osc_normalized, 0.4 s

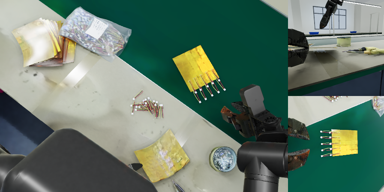R 469 -149 108, 24 44 -87, 88 -48 0, 23. L 147 -23 42, 85 -48 -21, -18 11 -98, 1. Camera 155 -38 1164, 17 12 -98, 60 -80 0

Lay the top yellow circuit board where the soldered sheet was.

[0.000, 0.000, 0.000, 0.000, 0.000, 0.000, 0.49, 0.000, 0.000, -0.028, 0.039, 0.069, 0.000, 0.71]
